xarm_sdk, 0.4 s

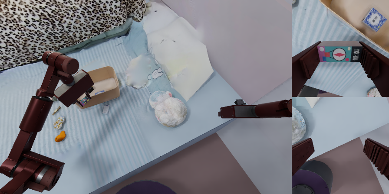R 544 -379 200, 34 0 -94, 0 -100 0, 76. L 642 321 146, 0 0 -100, 81 -59 0, 49. Base. Head 0 60. Camera 295 -1 784, 50 0 -87, 0 -100 0
right.set_servo_cartesian([544.0, -378.5, 199.9, 179.7, -19.9, 0.1])
right.set_gripper_position(706)
left.set_servo_cartesian([641.7, 321.4, 146.5, -179.9, 0.3, 54.0])
left.set_gripper_position(455)
base.move(0.0, 0.0, 0.0)
head.move(0.0, 60.3)

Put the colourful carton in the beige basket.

left.set_servo_cartesian([738.8, 345.5, 171.5, -179.7, 0.4, 53.5])
left.set_gripper_position(415)
head.move(0.0, 60.2)
